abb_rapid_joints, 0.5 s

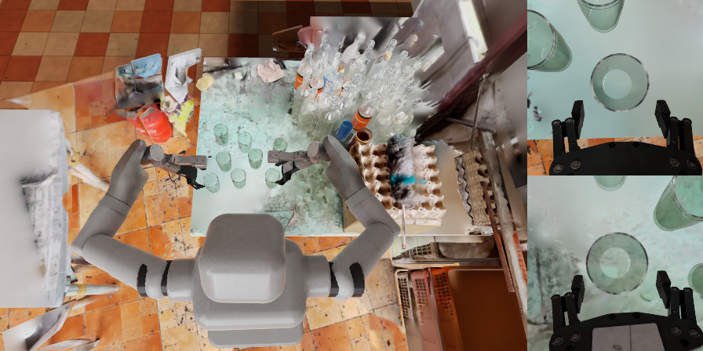R joints 42 41 -51 -88 3 29 70, 423 -101 132, 0 54 -84, 100 1 1, 70. L joints -39 57 49 -90 -11 16 -74, 399 214 141, 0 -55 -84, -100 -1 0, 70. Camera -19 -21 1282, 35 -1 -94, 0 -100 2
T_ROB_R: MoveAbsJ [41.8,41.0,-51.0,-88.5,2.7,28.9,70.3], vmax, fine, tool0;
T_ROB_R: g_MoveTo 69.8;
T_ROB_L: MoveAbsJ [-39.1,56.9,49.2,-89.5,-11.1,16.2,-74.0], vmax, fine, tool0;
T_ROB_L: g_MoveTo 69.8;

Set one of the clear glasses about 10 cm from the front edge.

T_ROB_R: MoveAbsJ [42.8,38.6,-57.3,-84.8,5.5,27.4,64.2], vmax, fine, tool0;
T_ROB_R: g_MoveTo 53.9;
